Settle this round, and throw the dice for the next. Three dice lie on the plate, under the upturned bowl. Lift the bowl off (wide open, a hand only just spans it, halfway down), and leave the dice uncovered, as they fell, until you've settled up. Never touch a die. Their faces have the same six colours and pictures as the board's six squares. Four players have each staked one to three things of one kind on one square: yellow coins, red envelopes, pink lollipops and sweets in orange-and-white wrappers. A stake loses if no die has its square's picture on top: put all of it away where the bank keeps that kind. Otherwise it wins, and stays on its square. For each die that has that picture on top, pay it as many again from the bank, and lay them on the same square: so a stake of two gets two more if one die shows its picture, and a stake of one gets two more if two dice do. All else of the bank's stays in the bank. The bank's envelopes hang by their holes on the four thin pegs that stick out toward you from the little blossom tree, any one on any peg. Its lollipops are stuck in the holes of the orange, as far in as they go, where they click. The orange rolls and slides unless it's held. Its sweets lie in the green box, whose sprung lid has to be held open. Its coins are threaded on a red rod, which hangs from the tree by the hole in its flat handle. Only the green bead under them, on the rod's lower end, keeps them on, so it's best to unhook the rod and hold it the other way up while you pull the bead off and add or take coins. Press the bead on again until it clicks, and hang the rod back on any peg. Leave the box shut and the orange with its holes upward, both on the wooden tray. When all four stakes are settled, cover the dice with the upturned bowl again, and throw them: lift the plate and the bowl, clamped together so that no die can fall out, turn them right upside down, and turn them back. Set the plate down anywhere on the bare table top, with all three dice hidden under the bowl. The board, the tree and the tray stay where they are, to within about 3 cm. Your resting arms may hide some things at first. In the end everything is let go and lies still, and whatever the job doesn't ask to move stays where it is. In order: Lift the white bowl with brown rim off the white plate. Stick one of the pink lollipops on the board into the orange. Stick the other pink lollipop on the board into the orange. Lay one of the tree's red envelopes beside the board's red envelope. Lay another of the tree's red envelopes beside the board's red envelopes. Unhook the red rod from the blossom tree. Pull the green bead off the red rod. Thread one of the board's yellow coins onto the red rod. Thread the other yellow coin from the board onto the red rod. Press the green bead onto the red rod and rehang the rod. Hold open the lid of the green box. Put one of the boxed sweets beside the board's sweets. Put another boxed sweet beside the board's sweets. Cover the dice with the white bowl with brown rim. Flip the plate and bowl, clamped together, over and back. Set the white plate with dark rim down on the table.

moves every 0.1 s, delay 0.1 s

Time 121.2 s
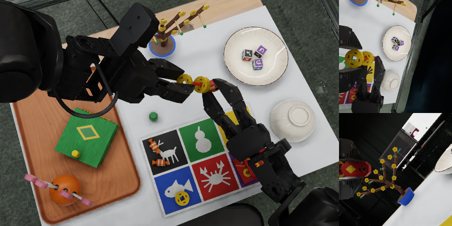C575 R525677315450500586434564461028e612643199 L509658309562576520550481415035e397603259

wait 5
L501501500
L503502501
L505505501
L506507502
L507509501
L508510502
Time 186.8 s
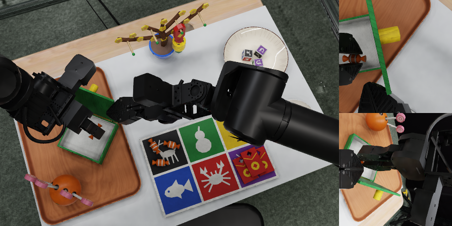C575 R467687300421562501501500600000e594636260 L455704292512599497580489441017e391599253

L509497487508516505490
L509498487507516506490
L510498487507516506490
L510498488507516505490e504508503
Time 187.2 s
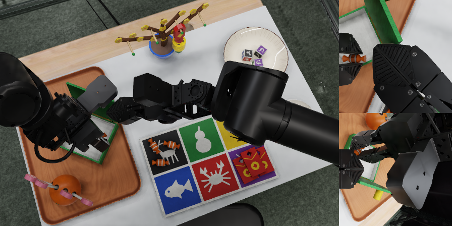C575 R467687300421562501501500600000e594636260 L458704287503600507564503423017e392600255

L509498487507516505490e505509503
L511498487508516505490
L510498486508517505490
L509499485507516506490
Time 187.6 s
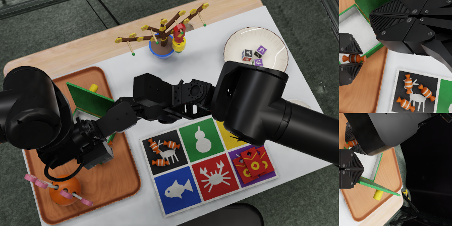C575 R467687300421562501501500600000e594636260 L461703282497598518544518412017e395602257

L509500486507516506490
L516500487505517504490
L522501488504517504490
L530501493502515502490
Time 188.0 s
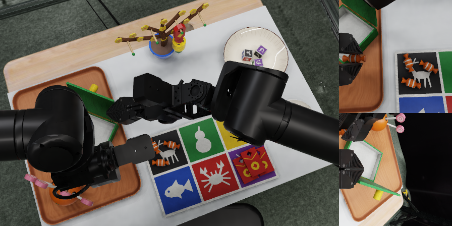C575 R467687300421562501501500600000e594636260 L467704278495596528520528406017e402605263

L535502494500513501490
L533502499500511500490e533496525
L533503499499512500490e533493524
L532501503500512501490
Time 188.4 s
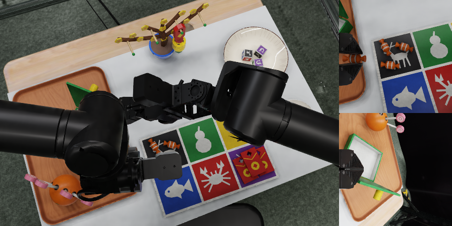C575 R467687300421562501501500600000e594636260 L482705276499596527502527404017e414606273

L535501501500512500490
L522500502501507500490
L522501502500507500490e524490512
L529503501499509500490e532488514
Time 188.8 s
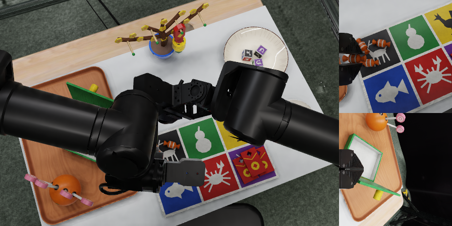C575 R467687300421562501501500600000e594636260 L493706275503597526489526404017e426606279

L530502503501510500490
L517501502501506500490
L512506503500504500490
L511510505500503500490e514496504
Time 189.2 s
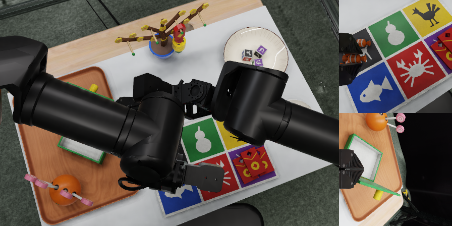C575 R467687300421562501501500600000e594636260 L502708276506597526479526406017e436604283

L511510503500503500490e514496504
L507507504
L504506504
L502506503
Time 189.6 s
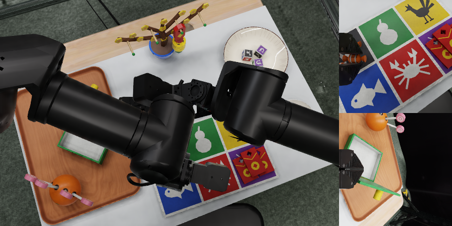C575 R467687300421562501501500600000e594636260 L505712277506597525476526407017e440604284

L500506502
L501506502
L501506502
L501505502
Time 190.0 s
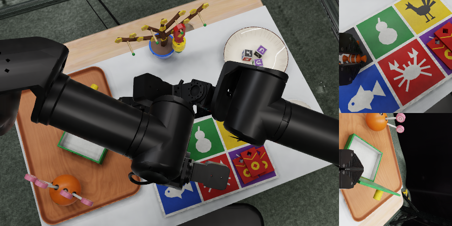C575 R467687300421562501501500600000e594636260 L505715278506597525476526407017e441605284

L501504502
L501502501
hold
hold
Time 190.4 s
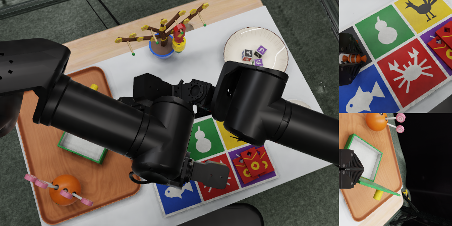C575 R467687300421562501501500600000e594636260 L505716278506597525476526406017e441605283

hold
L501500501500500500514
L501500501500500500509
L501500500500500500506
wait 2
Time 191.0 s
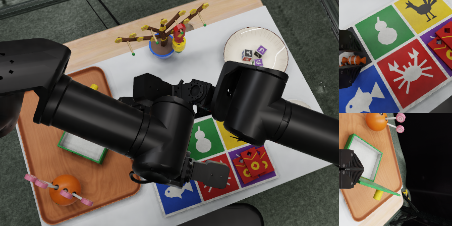C575 R467687300421562501501500600000e594636260 L506716278506596526476526407025e441605284

hold
L500491498
L499483496
L494473498499501496500
L487468498498502493500
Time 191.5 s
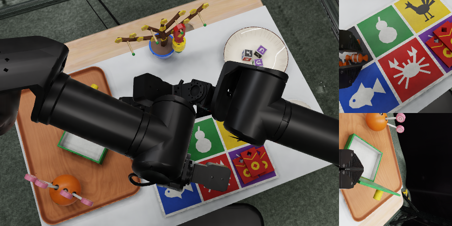C575 R467687300421562501501500600000e594636260 L504710276508597523476524406025e437602283

L487473499499501495500
L484477498497502493500
L478477499495503489500
L474479501496502490500
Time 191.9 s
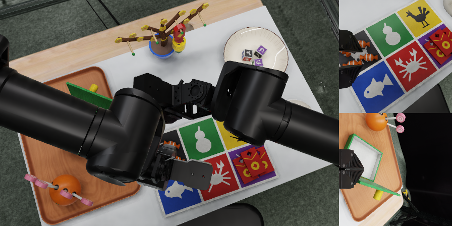C575 R467687300421562501501500600000e594636260 L499701275519596519476523406025e422594279

L474479498495503490500
L473477498495503489500
L474480499496501491500
L475481499495502491500
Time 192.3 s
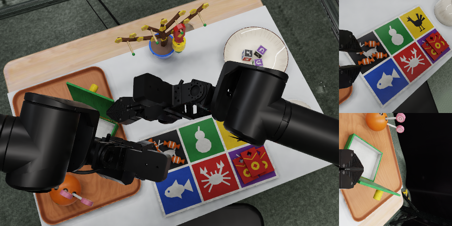C575 R467687300421562501501500600000e594636260 L488691274536593510475520405025e396584259

L473478500495503489500
L474481502496501490500e463512436
L475481502495500490500e472521437
L475478502495501489500
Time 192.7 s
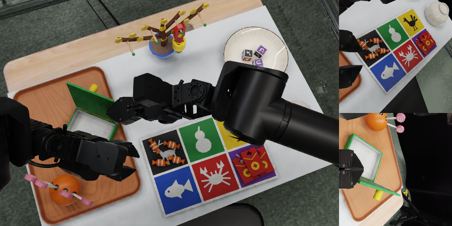C575 R467687300421562501501500600000e594636260 L478683271550586500473516405025e382587235

L477481505496501490500
R499500500 L476480505496501490500
R499500499500501501500 L473478504496501489500
R499500498 L477482506497500491500
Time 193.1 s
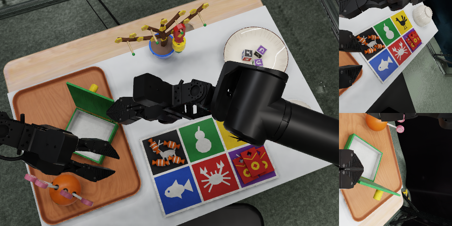C575 R467687300421562501501500600000e594637258 L468674270564577491471513405025e378595217

R495500491500507502500 L482486506498500493500e500503490
R491500486500514503500 L485487504498501494500
R486502473499516505500 L490495502499500497500
R484503470499516506500 L496499503
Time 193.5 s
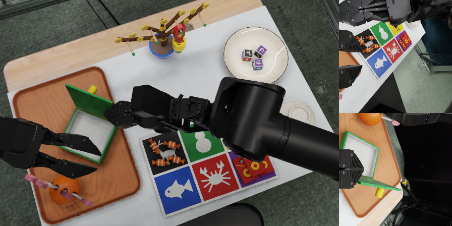C575 R464687297421559517519498598000e593642251 L462669271570571488472512405025e378597212

R484508467499516505500
R485510469500517505500
R484515467500516505500
R484520466500516505500
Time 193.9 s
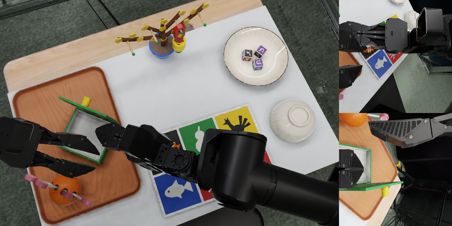C575 R459690287424552538544498590000e589651235 L462669271570571489472512405025e378597212

R487526468500511504500
R489530468500505504500
R495522482500503502500
R496524483
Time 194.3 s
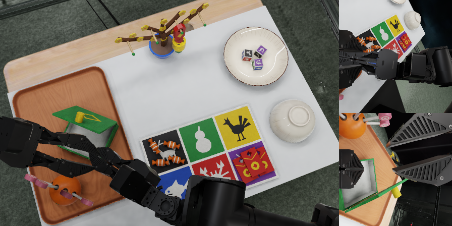C575 R455700276426548546553501585000e585655223 L462669271570571489472513405025e378597212

R496524487501500501500
R498522487
R499520490
R497517492
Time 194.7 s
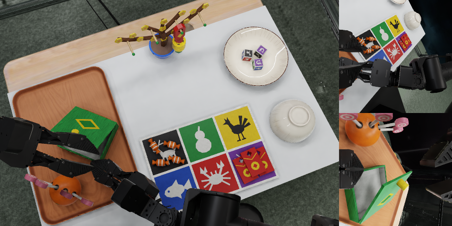C575 R454707273425546547553501585000e584656220 L462669271570571489472513405025e378597212

R499515492
R500511493
R501510495
R501508495
